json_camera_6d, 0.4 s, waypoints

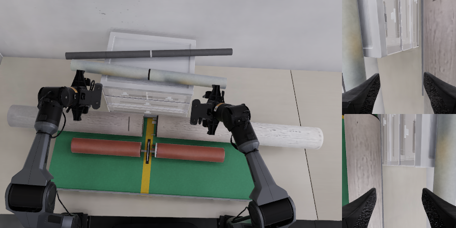R 119 -22 959, -27 -13 96, 9 -99 -10, 68. L -289 -66 954, 11 -10 99, -11 99 11, 66. Camera 1124, 6 -39 -92
{"right": {"position": [0.119, -0.022, 0.959], "rotation": [-0.960, -0.060, -0.275, 0.092, -0.990, -0.105], "gripper": 0.068}, "left": {"position": [-0.289, -0.066, 0.954], "rotation": [0.988, 0.123, -0.096, -0.112, 0.988, 0.109], "gripper": 0.066}}

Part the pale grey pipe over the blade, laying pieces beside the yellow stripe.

{"right": {"position": [0.117, -0.107, 0.934], "rotation": [-0.966, -0.058, -0.253, 0.116, -0.969, -0.220], "gripper": 0.069}, "left": {"position": [-0.287, -0.153, 0.937], "rotation": [0.986, 0.146, -0.083, -0.125, 0.967, 0.220], "gripper": 0.064}}
